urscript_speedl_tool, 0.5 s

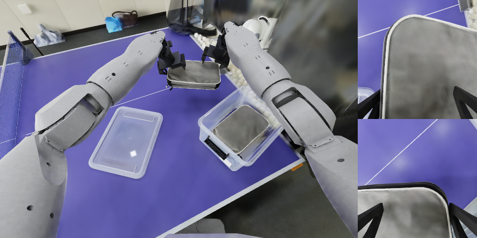R 175 547 706, -15 94 31, 94 23 -23, 90. L -17 548 659, 32 90 31, 94 -34 3, 90. Base. Head 0 56. Camera 812, 0 84 55, 100 0 0

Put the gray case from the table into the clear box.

speedl(in_tool([0.001, 0.002, 0.000, 0.00, 0.00, 0.00]), a=5) # right
rq_move(2) # right
speedl(in_tool([0.000, -0.003, 0.000, 0.01, 0.00, 0.00]), a=5) # left
rq_move(2) # left
set_base([-0.024, 0.043, -0.042])
set_head([0.00, 0.00])
